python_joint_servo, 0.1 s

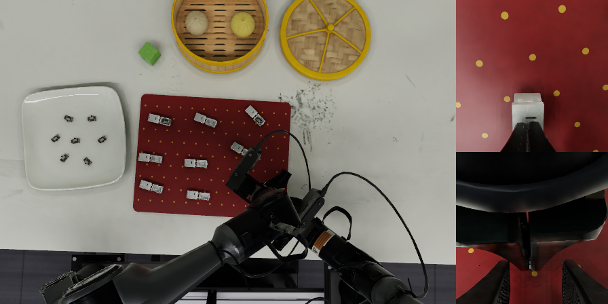R joints 31 93 -4 -22 -51 1, 193 -101 33, 49 66 -58, 81 -59 1, 29. L joints -64 122 -92 2 62 -118, 204 -78 30, 2 -2 -100, 82 -57 3, 0. Camera 267 6 696, 5 0 -100, 3 -100 1
right.servo_j([0.542, 1.631, -0.067, -0.376, -0.883, 0.014])
right.gripper.move(0.029)
left.servo_j([-1.114, 2.129, -1.601, 0.032, 1.079, -2.066])
left.gripper.move(0.000)

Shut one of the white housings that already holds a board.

right.servo_j([0.511, 1.563, -0.059, -0.449, -0.830, 0.065])
right.gripper.move(0.030)
left.servo_j([-1.112, 2.131, -1.592, 0.035, 1.060, -2.072])
